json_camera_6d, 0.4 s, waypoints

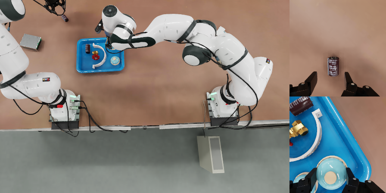R -222 -362 1137, -15 15 98, 45 -87 20, 58. L -611 -613 1189, 0 23 97, 79 -60 14, 56. Camera 1104, 0 -23 -97
{"right": {"position": [-0.222, -0.362, 1.137], "rotation": [-0.881, -0.467, -0.069, 0.446, -0.872, 0.202], "gripper": 0.058}, "left": {"position": [-0.611, -0.613, 1.189], "rotation": [-0.619, -0.765, 0.178, 0.785, -0.603, 0.141], "gripper": 0.056}}

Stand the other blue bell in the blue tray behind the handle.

{"right": {"position": [-0.220, -0.361, 1.138], "rotation": [-0.881, -0.467, -0.068, 0.447, -0.872, 0.200], "gripper": 0.019}, "left": {"position": [-0.611, -0.613, 1.189], "rotation": [-0.619, -0.765, 0.178, 0.785, -0.603, 0.141], "gripper": 0.056}}
